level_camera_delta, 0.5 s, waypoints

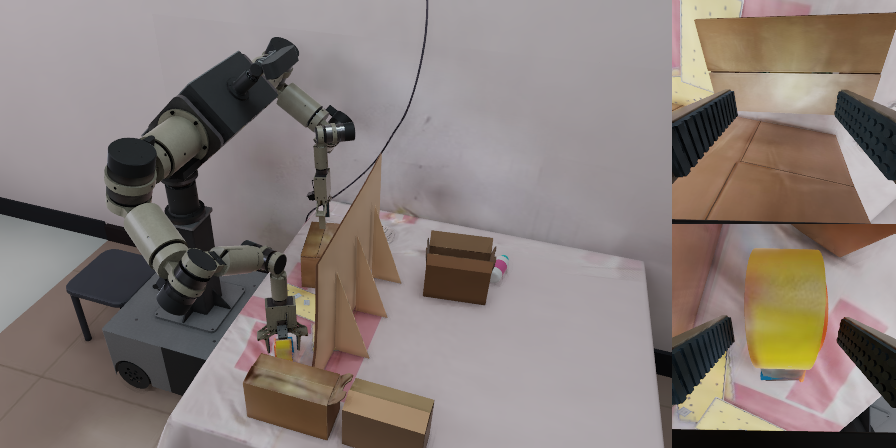R -149 1244 1187, 0 100 0, -99 0 -13, 76. L -38 1120 1649, 4 100 -9, 15 8 99, 71. Camera 1325, 0 56 83, 100 0 0

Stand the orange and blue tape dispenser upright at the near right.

R499506500500500500460 L500500500500500500499
